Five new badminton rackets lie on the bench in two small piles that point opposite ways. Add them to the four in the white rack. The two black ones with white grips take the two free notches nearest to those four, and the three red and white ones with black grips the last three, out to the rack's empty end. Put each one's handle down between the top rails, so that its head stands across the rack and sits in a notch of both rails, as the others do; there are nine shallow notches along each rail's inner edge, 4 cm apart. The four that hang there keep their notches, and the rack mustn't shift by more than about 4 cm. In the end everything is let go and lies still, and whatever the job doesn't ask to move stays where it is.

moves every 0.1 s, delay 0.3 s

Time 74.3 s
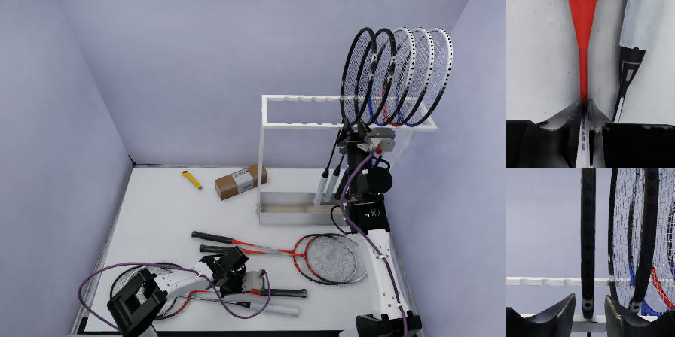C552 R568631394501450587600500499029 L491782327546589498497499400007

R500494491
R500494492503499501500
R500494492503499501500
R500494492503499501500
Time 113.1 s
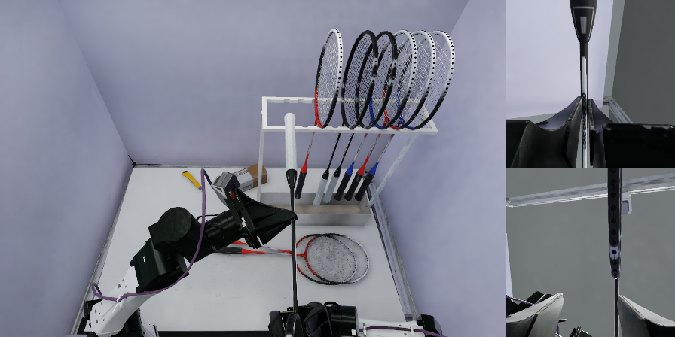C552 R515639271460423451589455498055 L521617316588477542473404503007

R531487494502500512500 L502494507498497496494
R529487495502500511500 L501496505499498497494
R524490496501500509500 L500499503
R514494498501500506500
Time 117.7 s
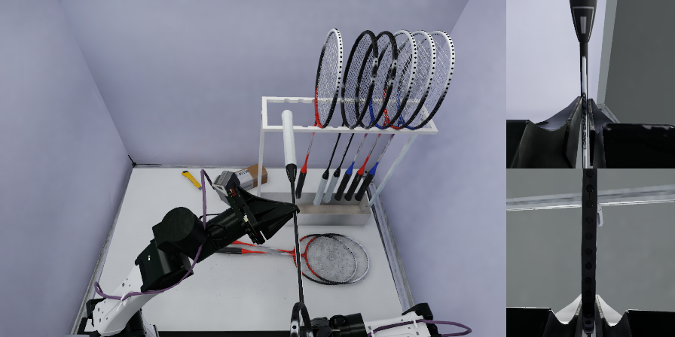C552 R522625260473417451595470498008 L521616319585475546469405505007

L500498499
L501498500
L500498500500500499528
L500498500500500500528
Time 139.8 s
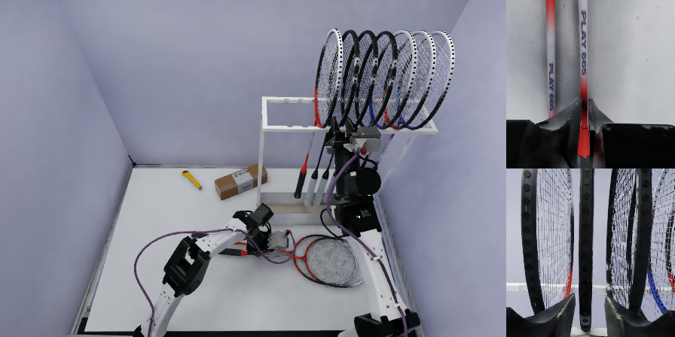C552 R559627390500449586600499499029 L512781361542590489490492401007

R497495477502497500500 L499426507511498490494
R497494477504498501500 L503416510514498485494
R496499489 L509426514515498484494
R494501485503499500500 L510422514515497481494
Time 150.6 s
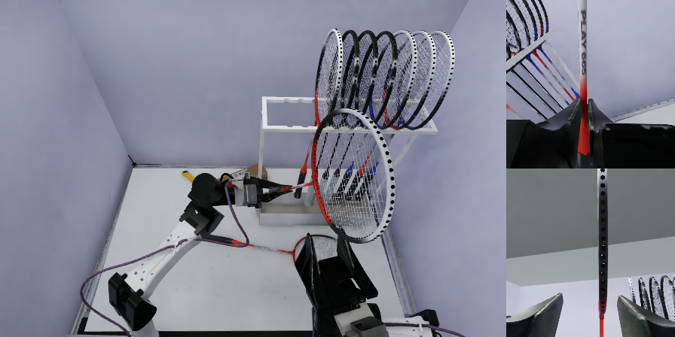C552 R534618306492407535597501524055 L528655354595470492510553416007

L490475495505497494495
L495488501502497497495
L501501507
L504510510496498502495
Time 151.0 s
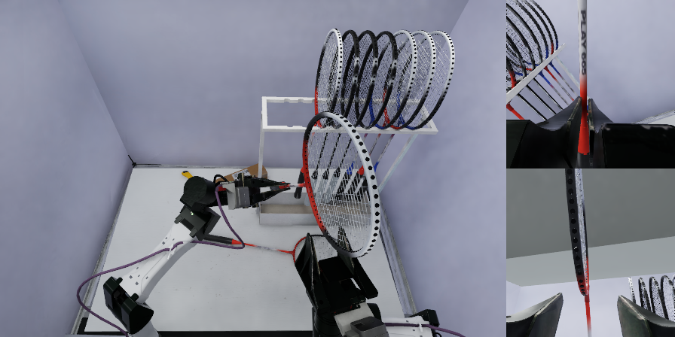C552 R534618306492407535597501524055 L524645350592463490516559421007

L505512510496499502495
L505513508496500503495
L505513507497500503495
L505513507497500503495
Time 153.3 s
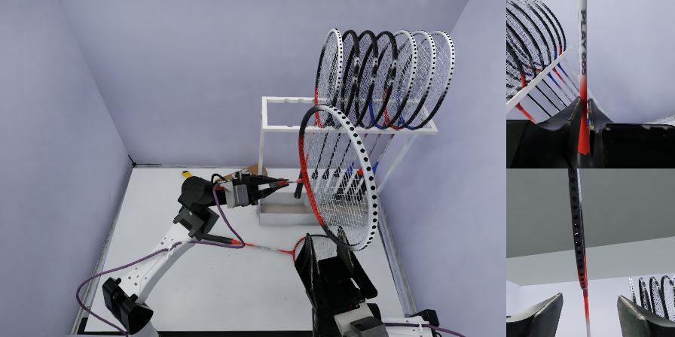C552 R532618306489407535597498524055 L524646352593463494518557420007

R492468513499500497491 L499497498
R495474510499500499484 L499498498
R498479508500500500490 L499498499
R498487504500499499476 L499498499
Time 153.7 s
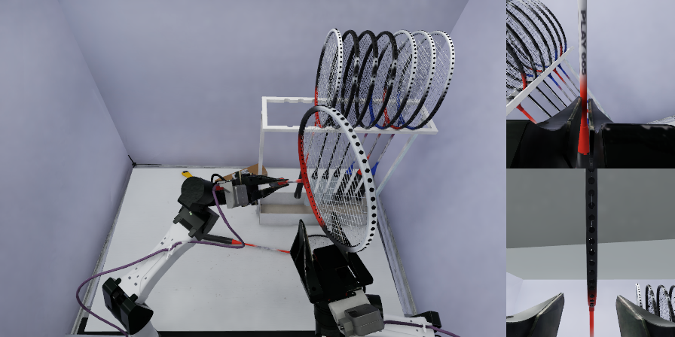C552 R528608310485409538597493522045 L524645352592462494518558420007

R503491501500499500481 L499498499
R505493499501499501488 L499498498
R504495498
R503495498
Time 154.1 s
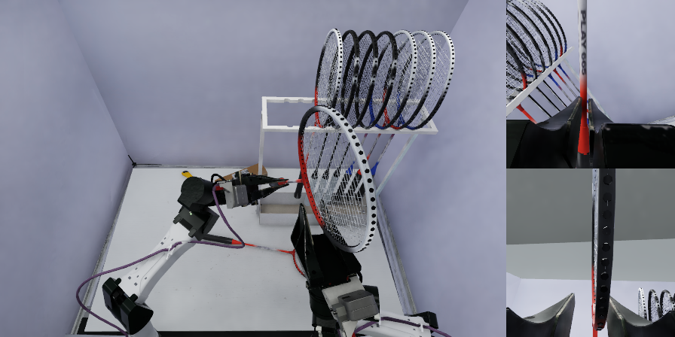C552 R527605313484409539597492521019 L524645352592462493518558421007

R503495498
R503495498501499501482
R503496498501499501482
R501498498501499500493
R501498499501500500494
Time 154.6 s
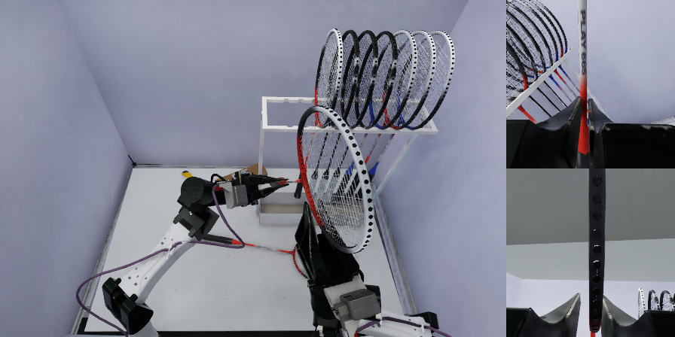C552 R527605313485409539597493522007 L524645352592462493518558421007

R501498499501500500494
R501498498
R501499498
R501499498
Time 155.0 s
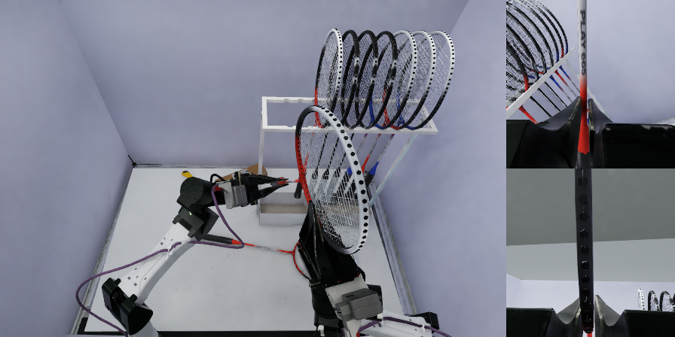C552 R527604313484409538597492522007 L524644352592461494519558421007

R502499499
R502499499
R501499499
R501499499
R501499499
R501499499
hold
R501499499
R501499499
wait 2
L501501500500501501538
L501501500500501501538
L501501500500501501532
hold
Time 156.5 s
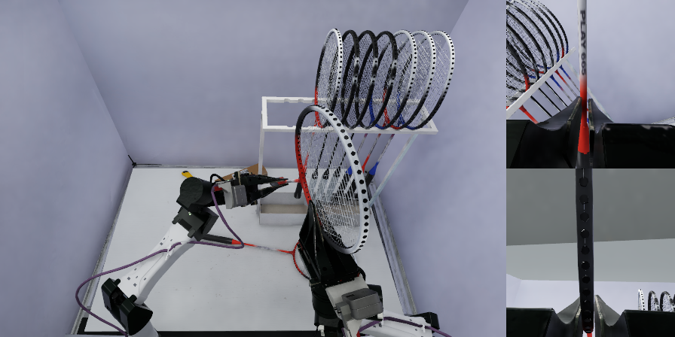C552 R527604312484409538597492522007 L524644352592462494519558421012

R502501501
R502501502
R502501501
R502501501 L495502500501501499500
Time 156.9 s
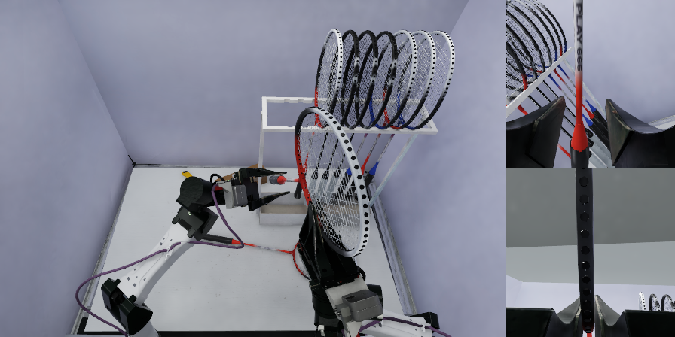C552 R527604312484408537597492522007 L524644351592462493518558420044

R501501502 L490503499
R501501502 L482506498502502499500
R500501502 L475508499
R499494497502498502494 L469508498
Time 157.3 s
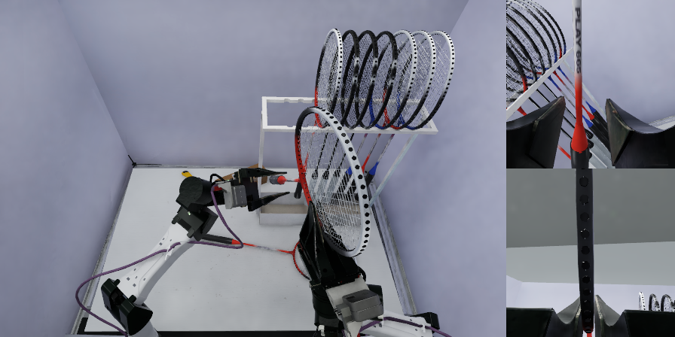C552 R527604312484408537597492522007 L523644351592462492517559421044

R499486493505495504494 L466508497502501498500
R498476488508493506494 L467512498501501499500
R496468483512492507494 L469517501500500501500
R493465480514491508494 L475525504499499503500
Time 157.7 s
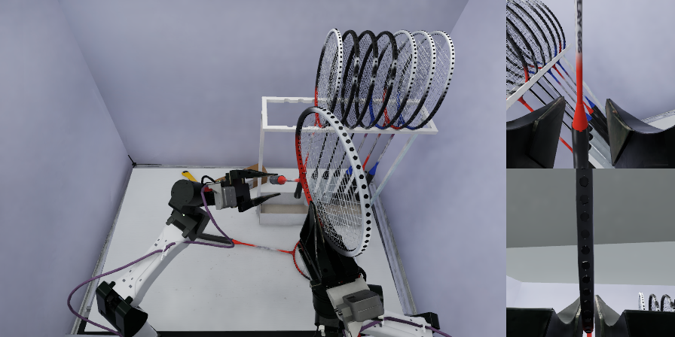C552 R528603312485408536597493522007 L516648352592463492516558421044

R492464479516490507494 L480531506497498505500
R493465480515491507494 L485535508496498507496
R495467480515491507494 L488537510495497508500
R497468482515493505494 L492539512495497508495
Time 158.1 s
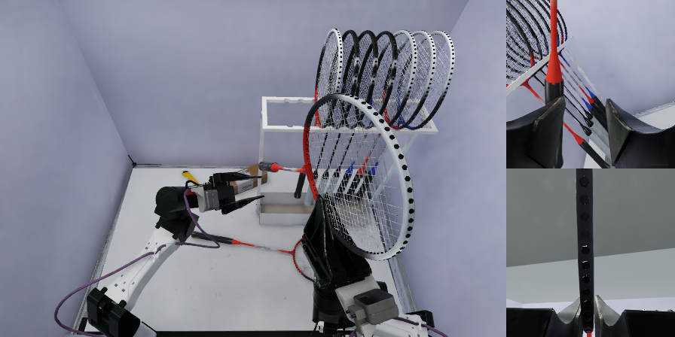C552 R528593308492404527596500528007 L507653353593465493516558420044

R496471485514495503494 L494542513494497509500
R497472491512498500494 L497545514493497510500
R497474495511500499494 L498545515493496511500
R500477503507503496494 L499545514493496511500
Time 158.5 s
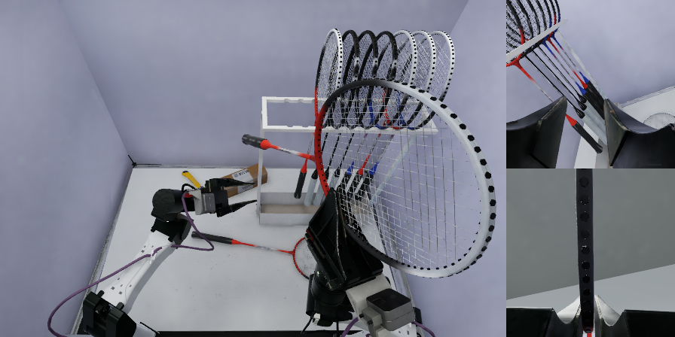C552 R532581303502401513594506533007 L505662355596471496513556418039

R502480510503504495494 L499545513493496511500
R504485521498504493494 L499547512493496511500
R507488529494503493494 L499548512493496511500
R504494538489501492494 L499548512493496511500
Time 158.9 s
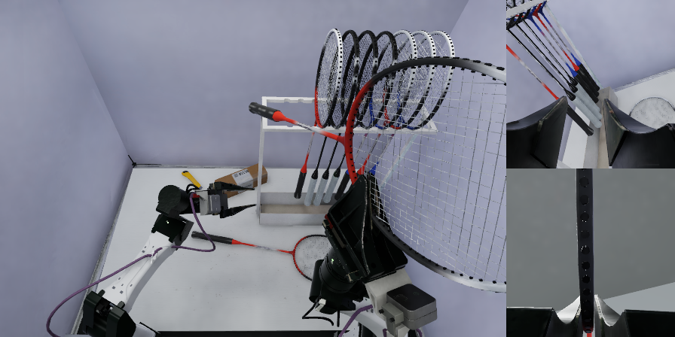C552 R539572302508400503595509529007 L505672358598480499510552415039

R502499546485499492494 L499547512493496511500
R490503540486496493494 L499538510495497508500
R489507545483495494494 L500540511494497509500
R492510547482494496494 L501544513494496510500
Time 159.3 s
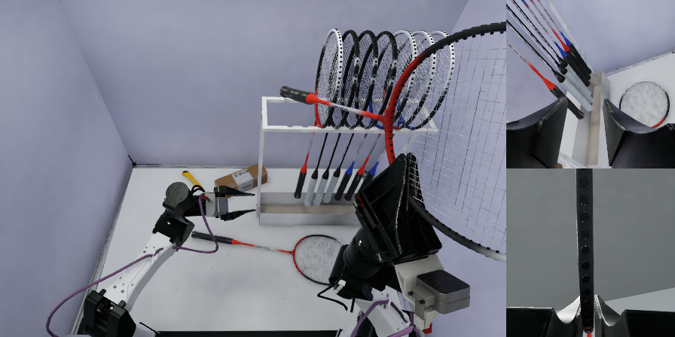C552 R550568307508400504597509521007 L505682360599489502507549413039

R495511551483496498494 L502549514493496511500
R497513552484498500494 L503553515492496512500
R492514551487498501494 L504557516491496513500
R487516551489499502494 L503559516491496514500
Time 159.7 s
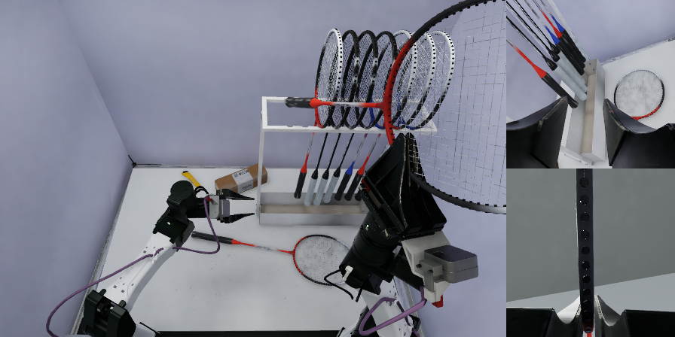C552 R552569318505402516598509519007 L505688361600496504505547412039

R480519553490500501494 L503557514492497514500
R477521553491501501494 L504554512493498514500
R476523550491502500494 L505550510493499513500
R476525548491503500494 L505547509494499513500
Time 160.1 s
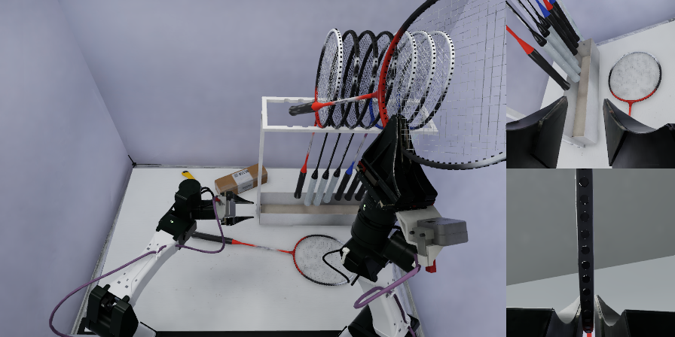C552 R552572330508404526598512516007 L505701365599508508504542409039

R482519535494502501494 L504536506496500510500
R484520533494502501494 L504535505497500510500
R486521533493503500494 L504536505497500510500
R490518526494503500494 L504531505497500508500
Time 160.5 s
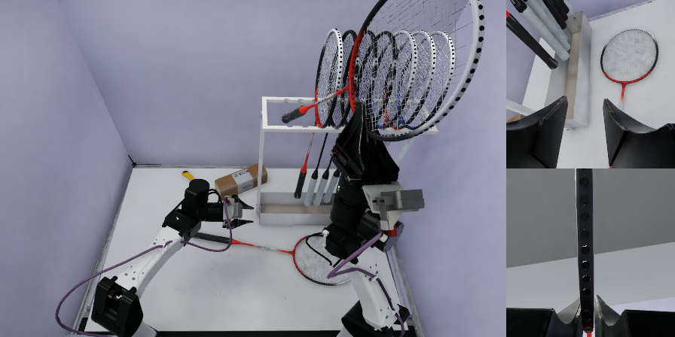C552 R544578344506406534599511513007 L505712367598520509501536407039

R488522531493503499494 L504535505496501510500
R486525535492503498494 L503537506496501511500
R489522530493503499494 L504531504497501509500
R489524532492503499494 L503535503496501510500
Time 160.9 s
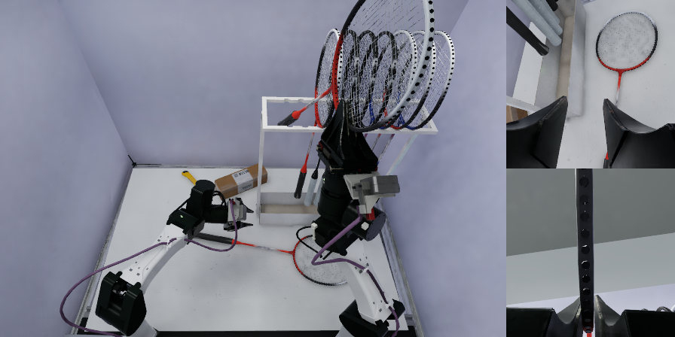C552 R541583351505408539599510511007 L505719368596527509499533406039

R488527534491503499494 L503538503495501511500
R491523528492502499494 L503532503496501509500
R490526532491502498494 L503536503496501510500
R489529535490502498494 L502538502496501511500
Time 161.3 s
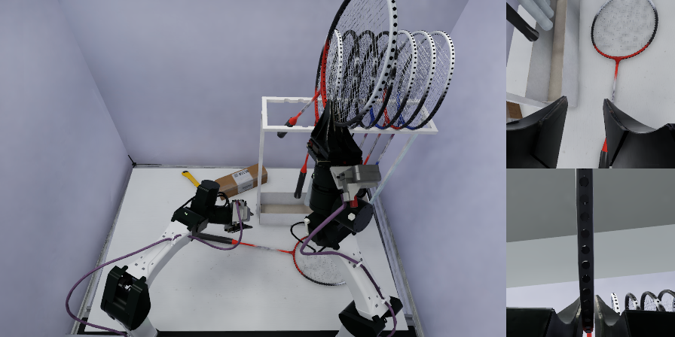C552 R538589359504411546599508507007 L505726369593536509497531405039

R491525530491501499494 L502531502497502509500
R489530534488501498494 L502534503496502510500
R488533537487500498494 L501536503496502511500
R491529532489500499494 L502531502496502509500
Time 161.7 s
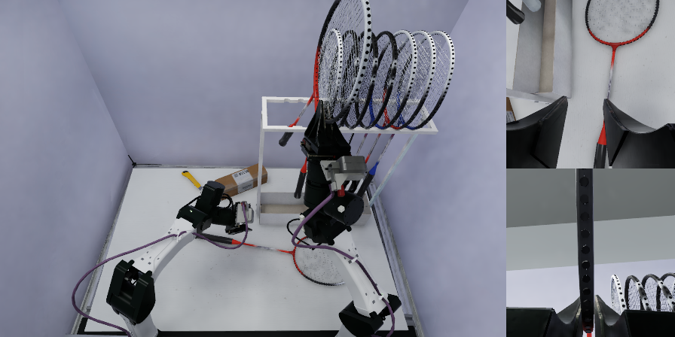C552 R536595366503415553600506504007 L505734370589544508495527404039

R491533535487500498494 L502535501496502510500
R491536537486500498494 L501538500495502511500
R493530530488499499494 L501531501496502509500
R495534533486500499494 L501535501496503511500
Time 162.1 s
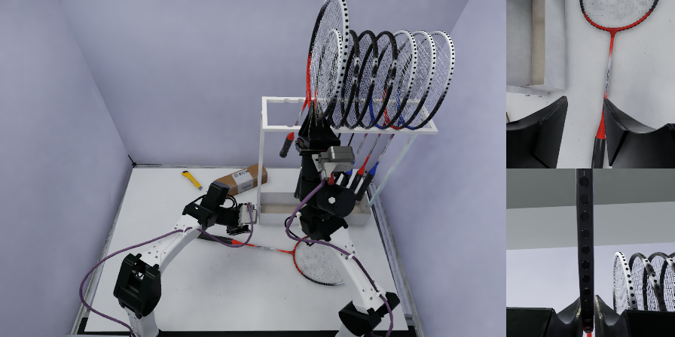C552 R534602374501421561600503503007 L505740372585552506493524403039

R496536535485500499494 L499537500495503512500
R497531529488500500494 L500531500496503509500
R499532530488500500494 L500532498495503509500
R499532529488500500494 L500530498496503508500
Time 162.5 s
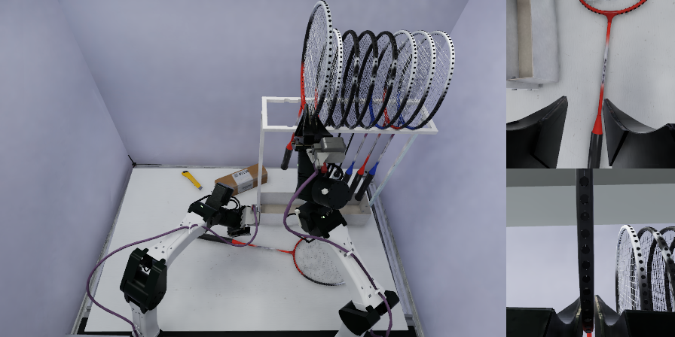C552 R534610382499430571600501502007 L505748373580560504490520402039

R501530528488500500494 L502528499496503508500
R501524522491500501494 L502524498497503506500
R501521519493500501494 L502523497497503506500
R501518516494500502494 L502521497497503505500
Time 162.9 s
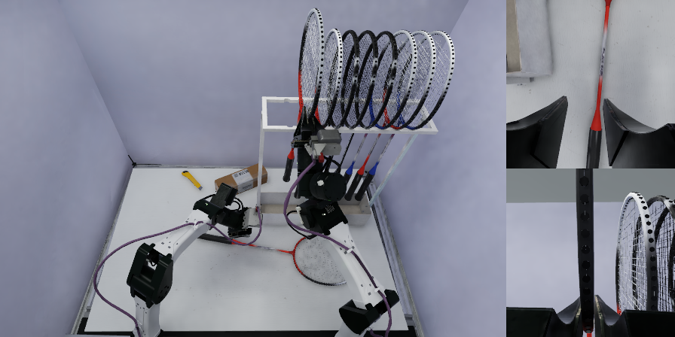C552 R534616388498437577600499502007 L504753374576565503489517402039

R502516515495501502494 L502520498497502504500
R502515515495501502494 L503520497497502504500
R502514514496501502494 L502519496497502504500
R502511511497501502494 L503517496497503503500
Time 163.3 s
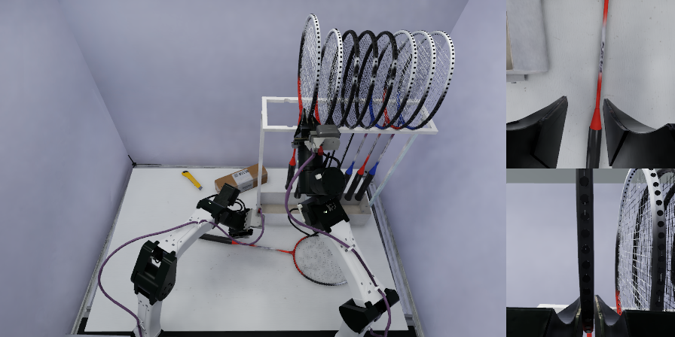C552 R535621391498442582600499501007 L504756374573568502488515402039

R504508510 L503517497497503503500
R505507509499501502494 L504517498497503503500
R505507510499502502494 L504518498497503503500
R503507509 L504517496497503503500
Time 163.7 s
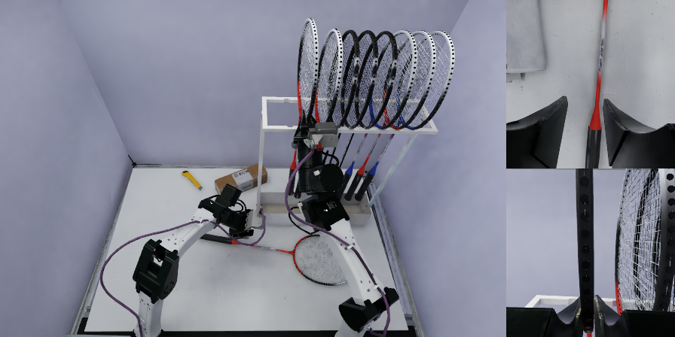C552 R535624394498446584600498501007 L504758374572570501487514402039

R501506507 L503515495497503502500
R500504506 L503513495498503502500
R501503505 L503512496498503501500
R501503505 L503512496498502501500
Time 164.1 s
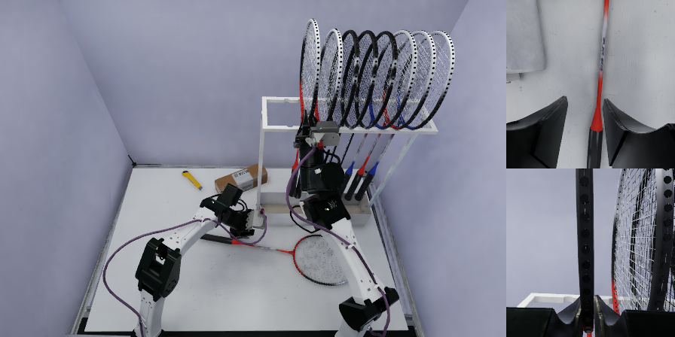C552 R537625395499447585600497500007 L504759375570571500487513402039

R501503505501500503494 L503512496498502501500
R501502504 L503511496498502501500
R501501503 L502509497
R501498500 L501505498
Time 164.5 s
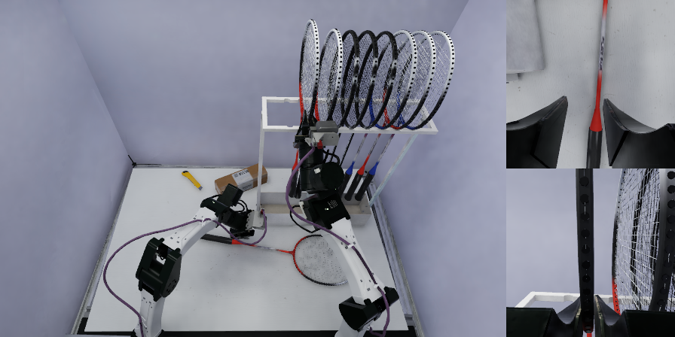C552 R537625395499447585600498500007 L504760375570571500486513402039

R501497499
R501498499
R501498499
hold
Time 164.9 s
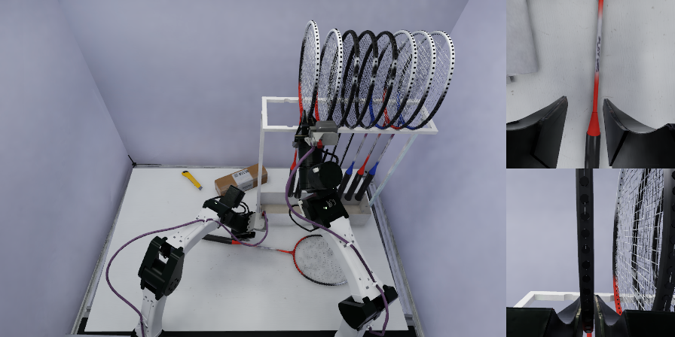C552 R537626396500447585600499500007 L505763374569572498485512402039

hold
hold
hold
R500501499499500500494 L503504497499501500500
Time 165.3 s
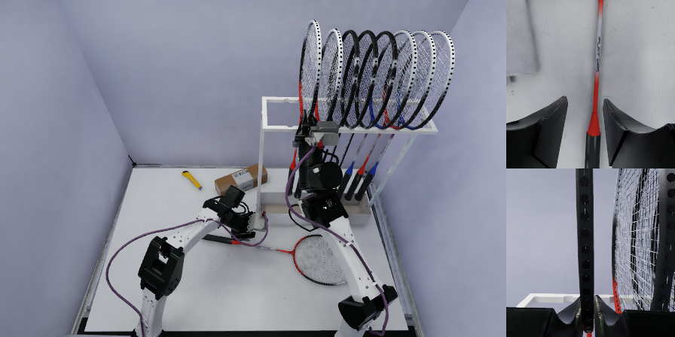C552 R537626396500446584600500500007 L505763374569572498485512402039

R501503500498500500494 L506510495498502501500
R501504500497499501494 L510519494496503501500
R501506500497499501494 L514528493495504502500
R501507500496499500494 L514533494494504503500
R502507499496499500494 L513529498495503502500
R502507500496499500494 L511521502497502501500
R502508500496499499494 L508513504498501500500
R502508500496500499494 L506509504
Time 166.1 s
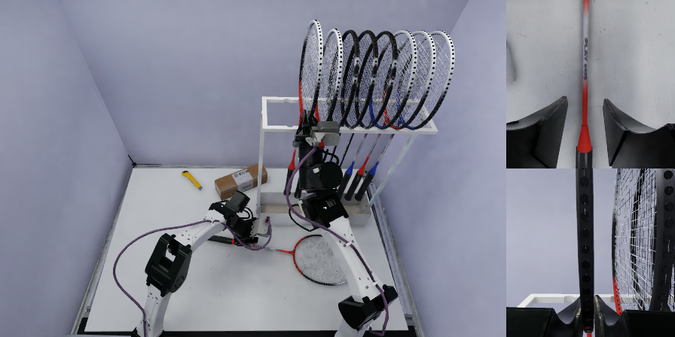C552 R537626396501446584600502501007 L508775370565575489481503402039

R502508500496500499494 L506507504499501499500
R501508500496500498494 L506507503
R501507500496500498494 L506506504500501499500
R501507501496500498494 L505506503500501499500
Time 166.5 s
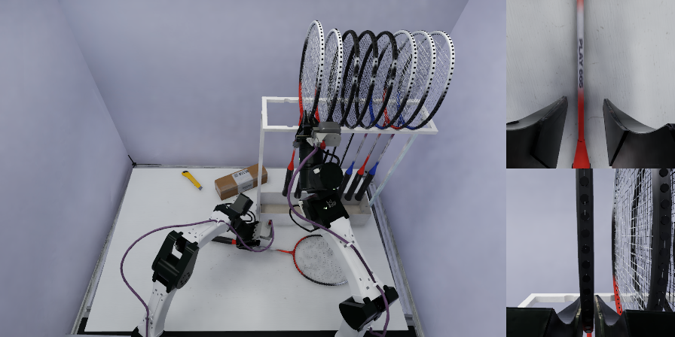C552 R537626396501447585600503501007 L508779370564576487480500402039

R501506501497500499494 L506505504500501499500
R501505501 L506506504
R500504501 L506503504500501499490
R500503502 L505502503500501499490
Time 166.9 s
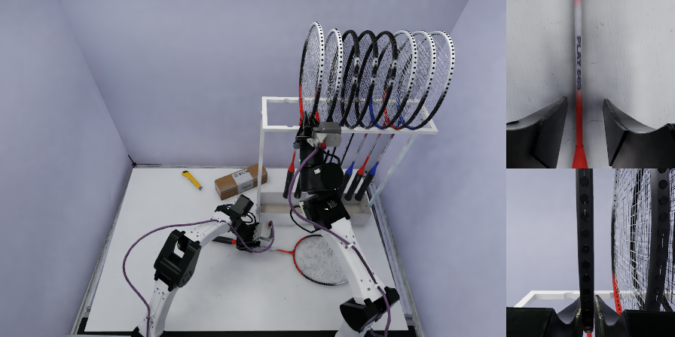C552 R538627396500448586600502501007 L508782370563576486480498402039

R499502502 L505502502500501499493
R499502502 L504502501
R499502502 L504502500
R499502502 L503502500
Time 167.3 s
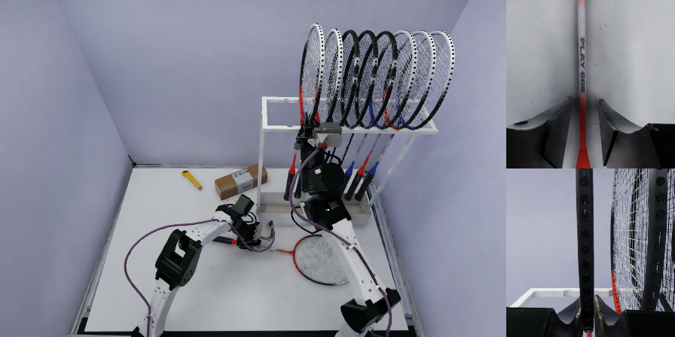C552 R538628396500449586600502501007 L508782371563576486480499402029

R499502502499500499523 L502502499499500500491
R499502502499500499523 L501502499499500500491
R499502502499500499520 L501502499499500500493
R500502502 L500502498
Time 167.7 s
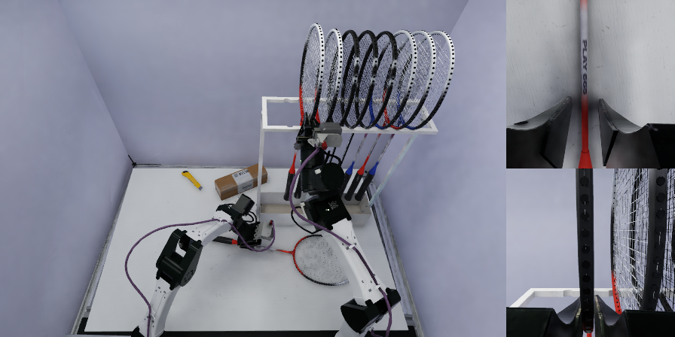C552 R538628396500449586600502501009 L509782372564576486480499402026

R500502502 L500502497
R500502502 L500502498
R500502502 L500502498499500500493
R500502502 L500502498499500500493
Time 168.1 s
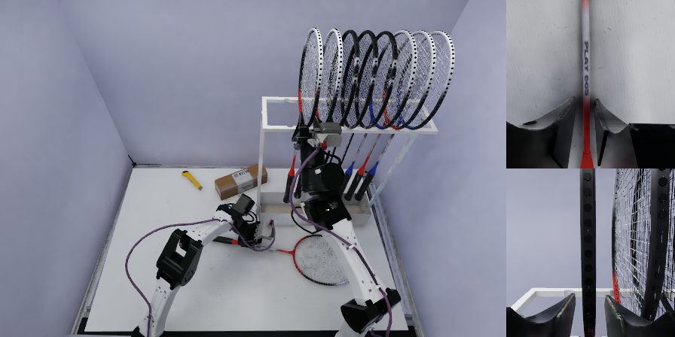C552 R538627396499449586600502502029 L509782372564576486479499402020

R500502502 L499502498499500501495
R500501502 L499502498
L499502498
R499501502 L499502498
L499502498499500501487
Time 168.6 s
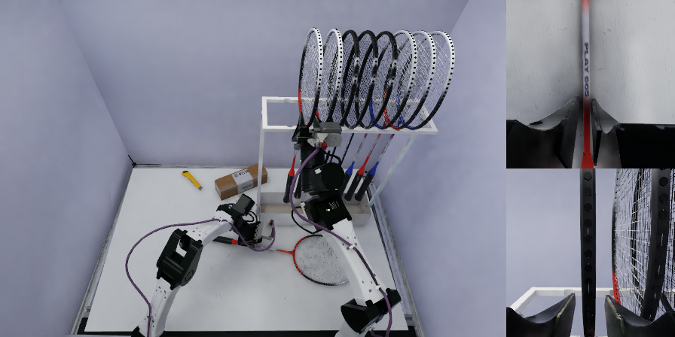C552 R538628396499449586600502502029 L510782372564575486479499402013

L499502498499500501487
L498502498499499501494
L498502499499499501495
L498502499500499501495
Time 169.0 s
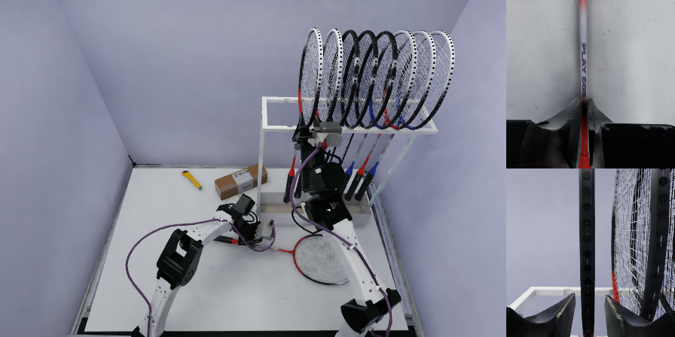C552 R538628396499450586600501502029 L510782372564575486479499402007

L498502499
L498502499
L498502499
L498502499
L498502499
L498502499
L498502499
L498502499
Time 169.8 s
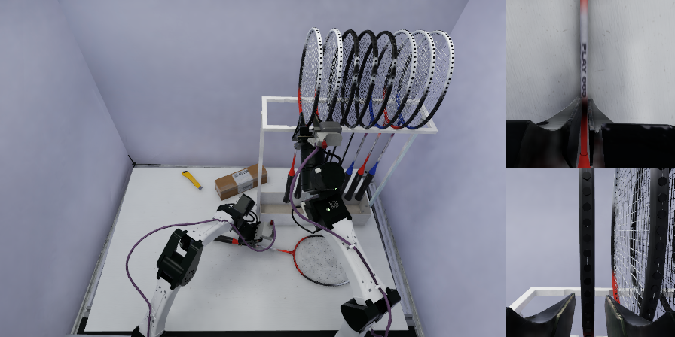C552 R538628396500449586600502501029 L510782372564575486479499402007

L498502499
L498502499
L498502499
L498502499
L498502499
R499501496 L496497496499500502494
R499500492 L494493494498500502494
R500499485500498500500 L494483493497500503494
R502498478 L493473492497500503494
R503497469500497500500 L492459492498500502494
R503493461500496501500 L493446496502500500494
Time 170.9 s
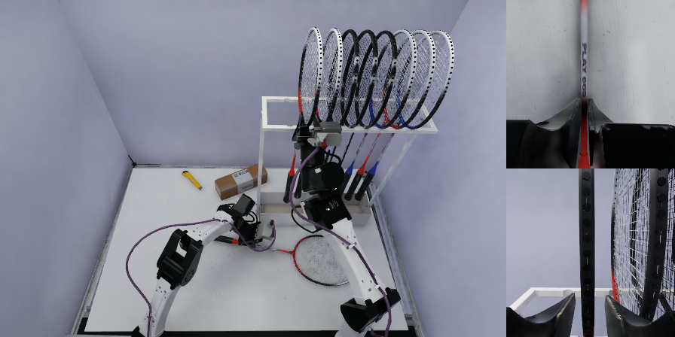C552 R538628396500449586600502501029 L510782371564575485480498402007

R503486453503494502500 L491436497505500497494
R503477446505492504500 L490426496507499495494
R513469445509492506500 L494416498510498490494
R516467454510494507500 L498425503512498489494
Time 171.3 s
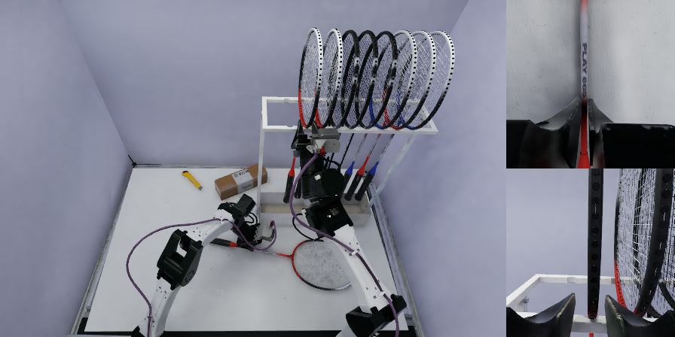C552 R536633390495454589600498505029 L507778366559578478480488403007

R523467457511494507500 L500427504512498487494
R528467461514495507507 L503429503511497485494
R534469461516496507507 L505426503511497482494
R530467464515497507500 L506433503510498483494
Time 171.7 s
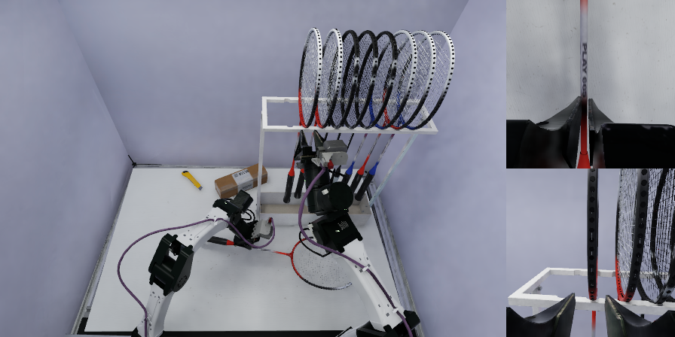C552 R538630382493452588600501508029 L505765364562577482480493402007

R528463455518497507506 L511425506513498480494
R525463448520497506506 L515421508514498477494
R520469454518497505500 L513431509513498479494
R517469449519498505507 L515424510515498477494
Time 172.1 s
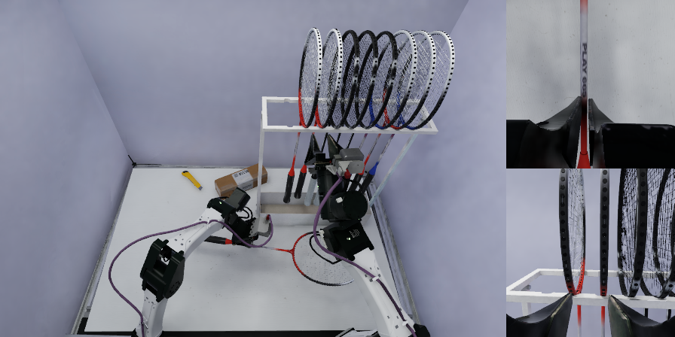C552 R546630378495448586600502507038 L505757362566574485483495402007

R514468445521498505507 L516419510516498475494
R511474453517499504505 L513428510515499478494
R510473461515499503500 L511436509514500481494
R509472457516499504507 L512431509515500480494
